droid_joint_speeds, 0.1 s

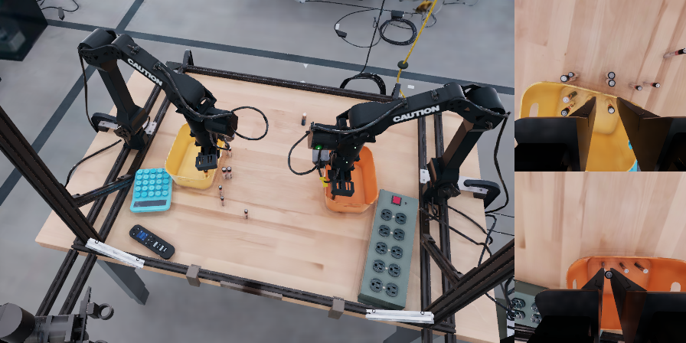R joints 11 93 67 -58 0 3, -59 -160 97, -1 11 -99, 99 15 0, 9. L joints -13 86 59 -54 -5 -27, -52 180 95, 5 -17 -98, -97 -24 -1, 30. Camera -666 -84 993, 54 12 -83, 22 -98 0

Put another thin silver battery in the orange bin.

[0.09, -0.37, -0.24, -0.43, 0.00, 0.07, 1.00, -0.04, 0.27, 0.24, -0.04, -0.02, -0.31, 0.63]
